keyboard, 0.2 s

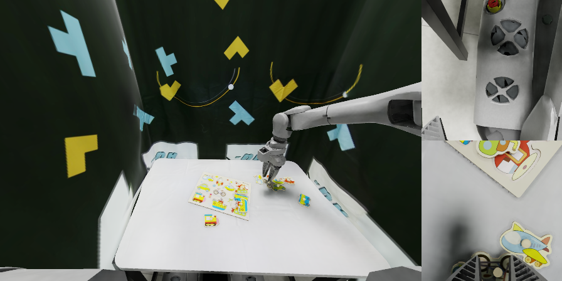R 318 535 516, 0 100 0, -36 0 93, 29. L -192 749 0, 1 97 24, 99 -4 12, 119. Base. Camera 598, 0 51 86, 100 -1 0

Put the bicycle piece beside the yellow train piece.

R> d13 f6 w3
